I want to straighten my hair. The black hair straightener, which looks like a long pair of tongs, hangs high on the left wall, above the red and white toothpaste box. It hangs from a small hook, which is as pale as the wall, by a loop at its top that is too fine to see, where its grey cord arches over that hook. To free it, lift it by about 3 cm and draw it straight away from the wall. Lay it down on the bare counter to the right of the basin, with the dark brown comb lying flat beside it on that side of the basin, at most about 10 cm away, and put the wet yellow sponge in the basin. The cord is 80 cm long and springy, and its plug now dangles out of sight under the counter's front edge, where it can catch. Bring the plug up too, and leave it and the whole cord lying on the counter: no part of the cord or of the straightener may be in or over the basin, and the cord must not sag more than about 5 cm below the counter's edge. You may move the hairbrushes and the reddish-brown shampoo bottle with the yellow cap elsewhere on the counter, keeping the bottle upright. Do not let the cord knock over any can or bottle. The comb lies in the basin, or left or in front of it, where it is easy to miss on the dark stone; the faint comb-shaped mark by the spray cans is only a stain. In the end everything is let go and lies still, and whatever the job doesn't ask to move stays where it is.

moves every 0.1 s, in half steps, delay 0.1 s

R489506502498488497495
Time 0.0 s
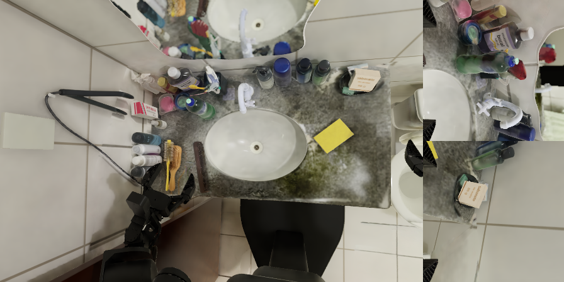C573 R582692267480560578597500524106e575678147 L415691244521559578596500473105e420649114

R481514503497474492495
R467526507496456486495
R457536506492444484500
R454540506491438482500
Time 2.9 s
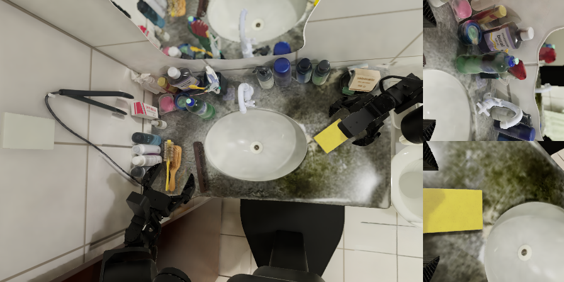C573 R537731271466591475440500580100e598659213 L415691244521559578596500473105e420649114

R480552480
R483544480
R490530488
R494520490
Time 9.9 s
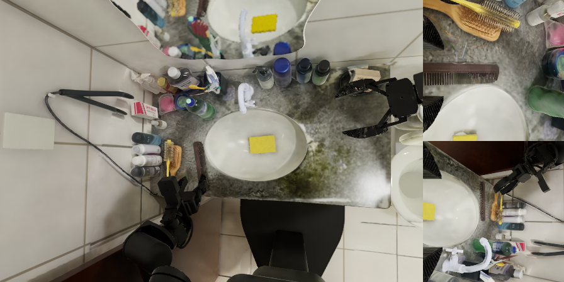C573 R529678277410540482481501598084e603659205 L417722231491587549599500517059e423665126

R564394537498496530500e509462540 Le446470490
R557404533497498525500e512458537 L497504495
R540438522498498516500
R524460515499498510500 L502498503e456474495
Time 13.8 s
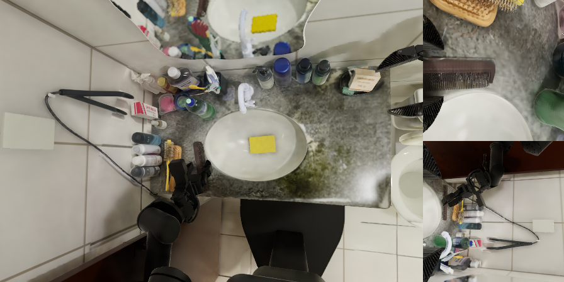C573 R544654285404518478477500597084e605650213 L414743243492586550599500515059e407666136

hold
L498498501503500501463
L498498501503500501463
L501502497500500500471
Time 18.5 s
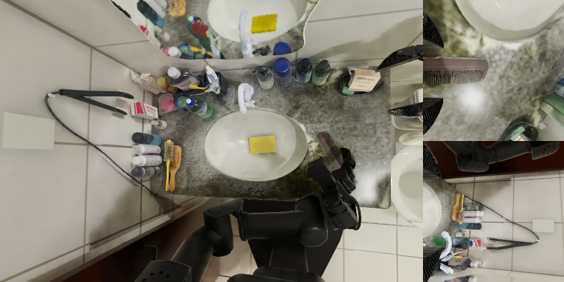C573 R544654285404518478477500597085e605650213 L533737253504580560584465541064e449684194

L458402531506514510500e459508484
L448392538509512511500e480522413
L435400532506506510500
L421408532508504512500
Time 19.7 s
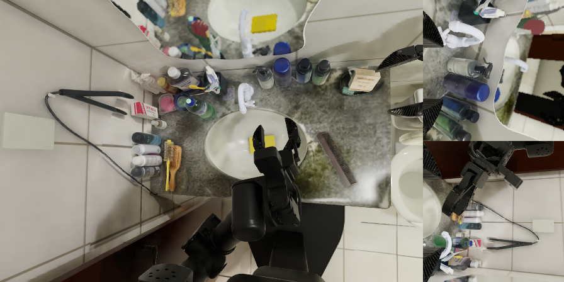C573 R544654285404518478477500597085e605650213 L486682275487555582596488524065e439686177

L388414541525492520500
L382422535523486521500e470496509
L379426530522480519500e484498501
L374438519518472517500
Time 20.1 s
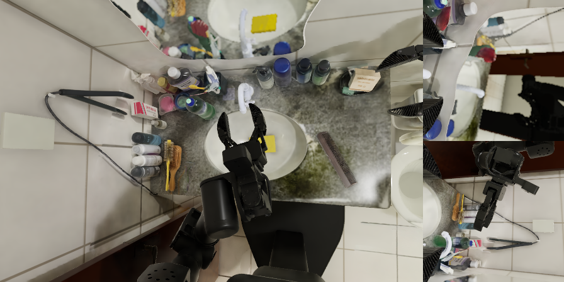C573 R544654285404518478477500597085e605650213 L464666283473538589595498530065e431686181

L371446514518466517500
L367454507518458517500e495500496
L366460503517454515500e515502493
L369472496512450511500
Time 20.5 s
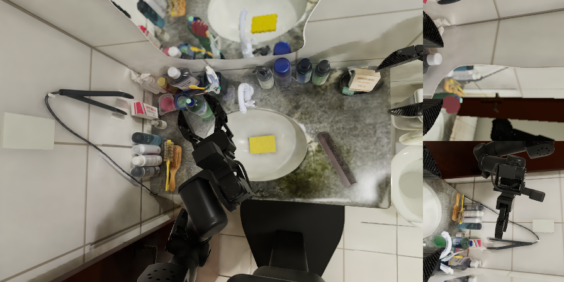C573 R544654285404518478477500597085e605650213 L437655285446521582584503554065e428685182

L366476496512448511500
L366472496512446511500
L365472497513446513500e528500529
L379474497514450510500e537500528
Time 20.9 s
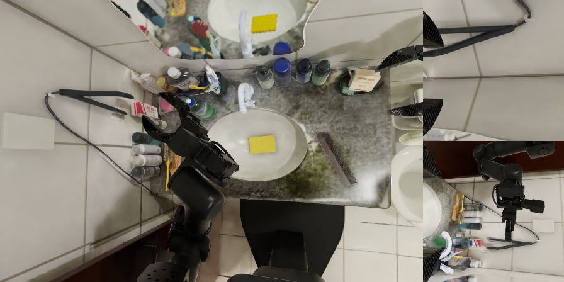C573 R544654285404518478477500597085e605650213 L409648284419508557558503582065e429685185

L395486496510458508500
L426488500506470506500
L451492498505480504500e514498522
L478496500503492501500e517500508
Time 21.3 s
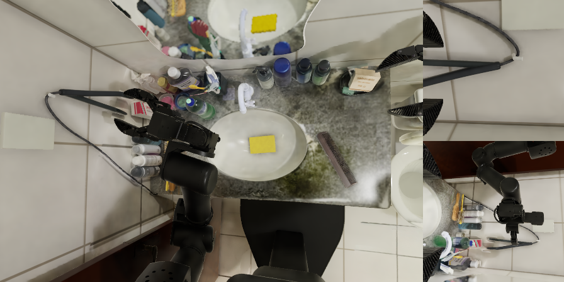C573 R544654285404518478477500597085e605650213 L391645283406500534534500594065e433685191

L494502502
hold
hold
hold
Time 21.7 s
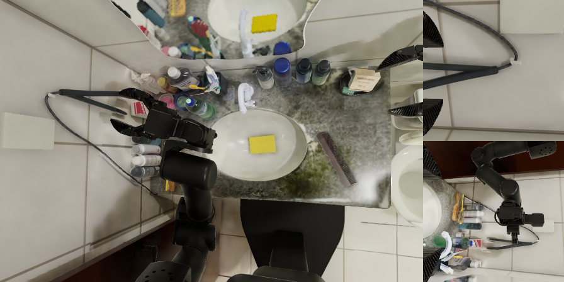C573 R544654285404518478477500597085e605650213 L389644283405499532532499595065e434684192

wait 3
L482502505
L464500511
L434498516
L414498522
L409498521
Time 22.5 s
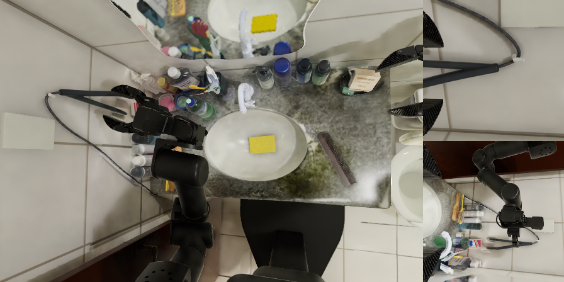C573 R544654285404518478477500597085e605650213 L381645287406500534534499594065e431684193

L418498520
L434498516
L445498514
L464498511
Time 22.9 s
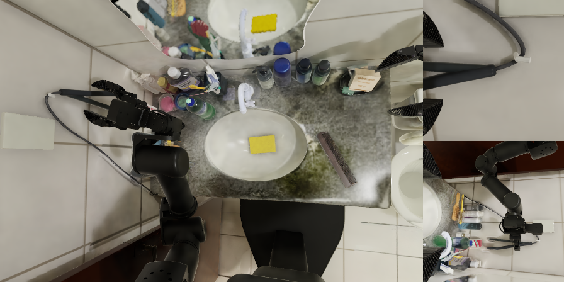C573 R544654285404518478477500597085e605650213 L366645291406500533533499594065e425682195

L477498505
L489500502
L494500502
hold
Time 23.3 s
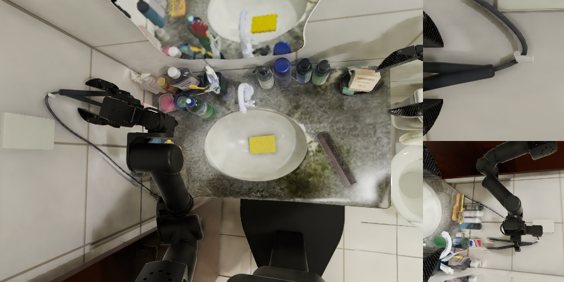C573 R544654285404518478477500597085e605650213 L362645292405500532532499595065e424682196

hold
hold
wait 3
L500498500500500500460
L500498500500500500460
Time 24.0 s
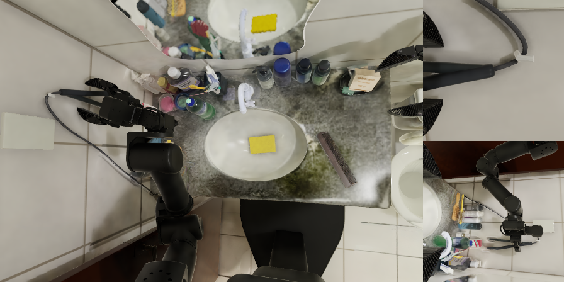C573 R544654285404518478477500597085e605650213 L362645292405500532532499595062e423681197

L500500500500500500460
L501500497498500501461
L501498497501498502469
L500498500501500502475
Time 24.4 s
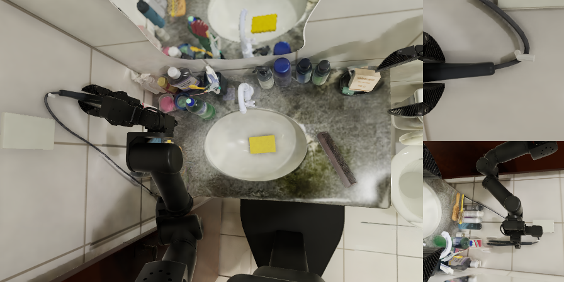C573 R544654285404518478477500597085e605650213 L362645292405500532532499595026e423681197

L500500500500500500475
L500498500500500500475
L499490498
L500482500
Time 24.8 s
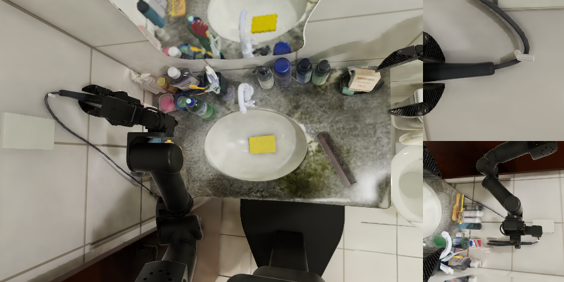C573 R544654285404518478477500597085e605650213 L362645292405500532532500595026e423681197

L500468500
L499460498
L511458495
L525464494
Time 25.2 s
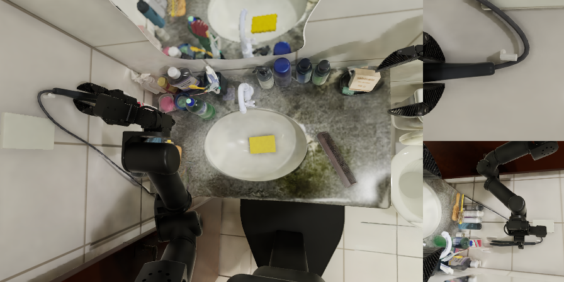C573 R544654285404518478477500597085e605650213 L363639292405500532532500595026e423680200

L564476492
L594476487
L619492493502512499490
L630498499499522498490
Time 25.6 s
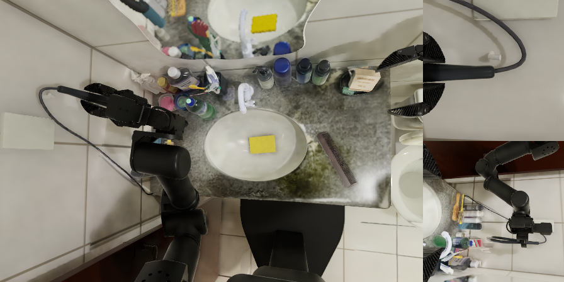C573 R544654285404518478477500597085e605650213 L376635290406499533533499594026e428681201

L639500506497536499490
L642502513496546498490
L642502513498548497490e531512466
L642502511498548497490e528510473
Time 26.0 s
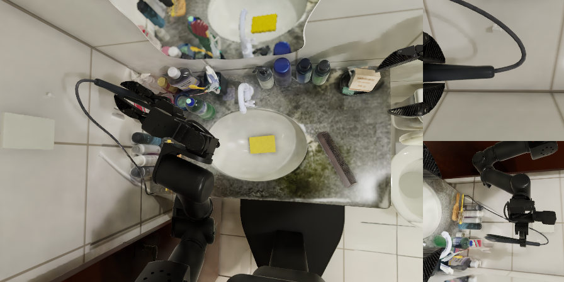C573 R544654285404518478477500597085e605650213 L403635291417501556556501583026e434683197

L644504510498548497490
L642502511496550498490
L644504510496552498490
L642502506498550497490
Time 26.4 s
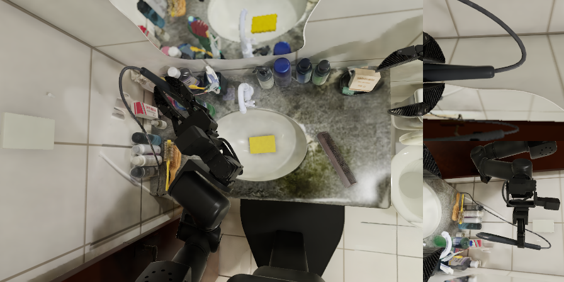C573 R544654285404518478477500597085e605650213 L432635294441504581581501559026e437685193

L642508499499554498490
L642510495499556498490e459498491
L636514489502556499490e439494494
L632512487502556499490
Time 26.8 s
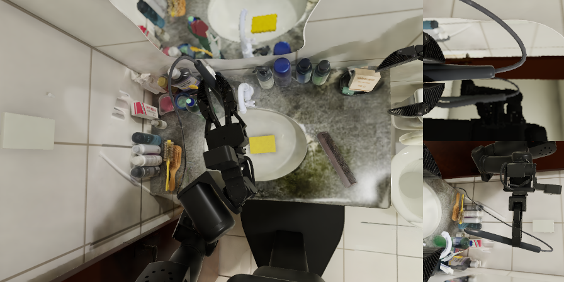C573 R544654285404518478477500597085e605650213 L461637294476506597597500524026e433684190

L629518479502558499490
L624518475503558498490e427484497
L616524473503558501490e423478499
L614526474504558502490
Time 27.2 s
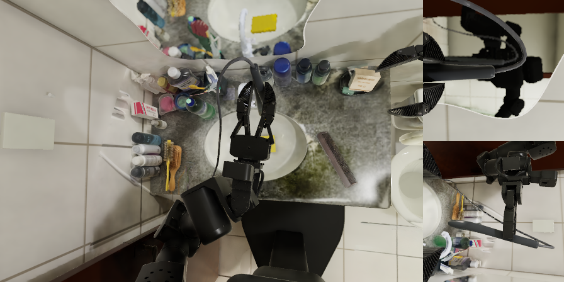C573 R544654285404518478477500597085e605650213 L488640290519503598598498482026e420682189

L610522475504554500490
L608522476504554500490
L590518480503546501490
L571514485503536501490
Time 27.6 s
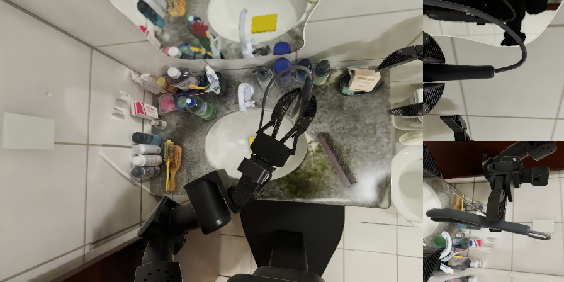C573 R544654285404518478477500597085e605650213 L511645284556501583583500444026e410678192

L548506490502524499490
L530504495502514499490
L513500499502506499490e507504500
L504498500
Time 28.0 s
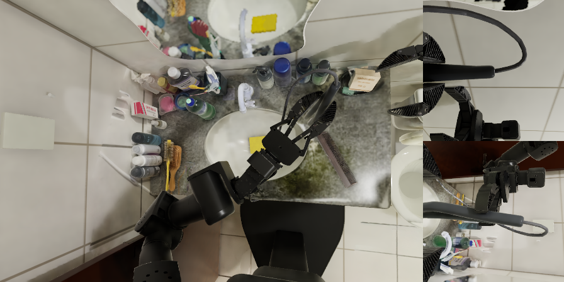C573 R544654285404518478477500597085e605650213 L520647282568500573573500432026e409677195

hold
L500496500
L500496500
L500494500
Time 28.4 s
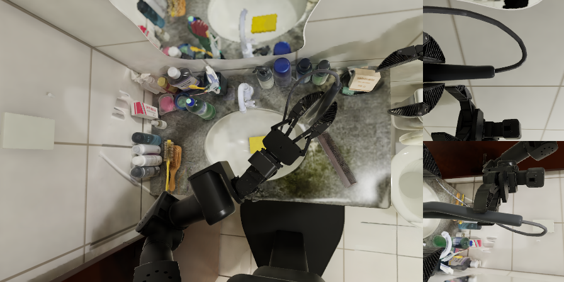C573 R544654285404518478477500597085e605650213 L520647282568501573573500432026e409677194

L501494502
hold
hold
hold
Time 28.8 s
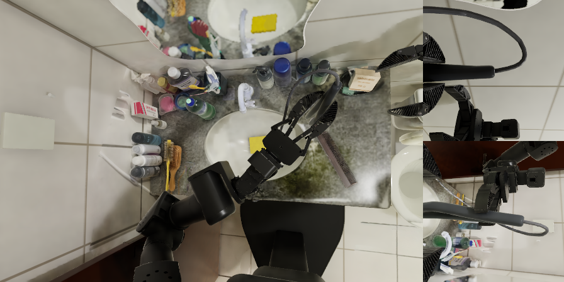C573 R544654285404518478477500597085e605650213 L520647282568500573573500432026e410677194

Le520514483
Le541526464
Le552530455
Le555528453
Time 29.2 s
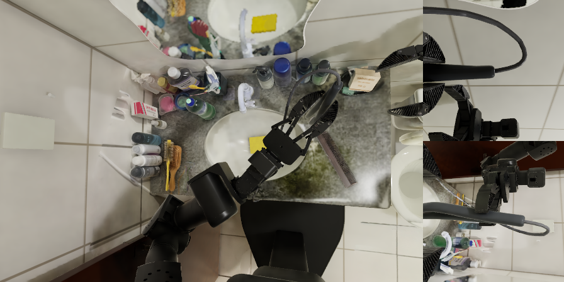C573 R544654285404518478477500597085e605650213 L520646282569500573573501431026e414680191

L497502499e563528450
L496504500e571526445
L495506503e578524443
L495506503e582520443
